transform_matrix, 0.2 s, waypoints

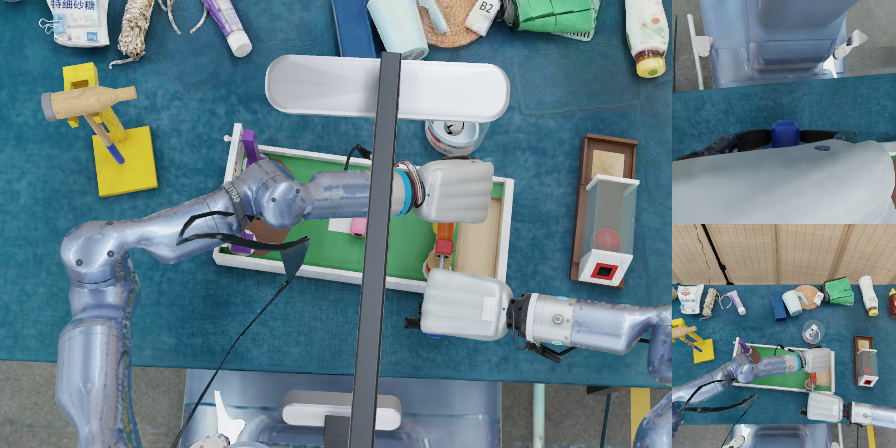R 222 -116 134, -18 20 -96, 7 98 20, 25, tips -6 97 114, -22 116 144, -25 79 89, -39 79 74, -58 82 68. L 406 -130 135, 17 0 -99, -1 -100 0, 20, tips 3 97 118, 24 115 143, 24 77 86, 39 75 74, 56 75 66. Camera 32 7 1244, 28 2 -96, 6 -100 0
right matrix: -0.982 0.072 -0.175 0.222 0.036 0.978 0.205 -0.116 0.186 0.195 -0.963 0.134; gripper: 0.025; thumb: -0.006 0.097 0.114; index: -0.022 0.116 0.144; middle: -0.025 0.079 0.089; ring: -0.039 0.079 0.074; little: -0.058 0.082 0.068
left matrix: 0.986 -0.008 0.168 0.406 -0.008 -1.000 0.000 -0.130 0.168 -0.001 -0.986 0.135; gripper: 0.020; thumb: 0.003 0.097 0.118; index: 0.024 0.115 0.143; middle: 0.024 0.077 0.086; ring: 0.039 0.075 0.074; little: 0.056 0.075 0.066

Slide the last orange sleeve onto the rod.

right matrix: -0.985 0.076 -0.157 0.229 0.043 0.978 0.205 -0.116 0.169 0.195 -0.966 0.135; gripper: 0.000; thumb: -0.006 0.096 0.115
left matrix: 0.986 -0.010 0.167 0.406 -0.010 -1.000 0.000 -0.130 0.167 -0.002 -0.986 0.135; gripper: 0.000; index: 0.024 0.114 0.143
